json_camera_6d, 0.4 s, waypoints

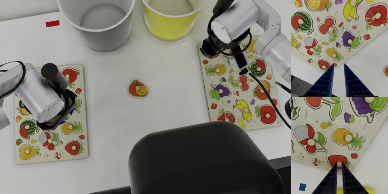R 211 -146 1145, 0 21 98, -85 52 -11, 13. L -227 57 1038, 0 22 98, 63 -76 17, 24. Camera 1112, 0 -21 -98
{"right": {"position": [0.211, -0.146, 1.145], "rotation": [0.531, 0.829, -0.177, -0.848, 0.518, -0.114], "gripper": 0.013}, "left": {"position": [-0.227, 0.057, 1.038], "rotation": [-0.778, -0.614, 0.135, 0.629, -0.759, 0.168], "gripper": 0.024}}

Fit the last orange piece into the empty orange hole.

{"right": {"position": [0.211, -0.146, 1.139], "rotation": [0.530, 0.829, -0.177, -0.848, 0.518, -0.114], "gripper": 0.025}, "left": {"position": [-0.193, 0.035, 1.025], "rotation": [-0.856, -0.507, 0.104, 0.517, -0.836, 0.184], "gripper": 0.025}}
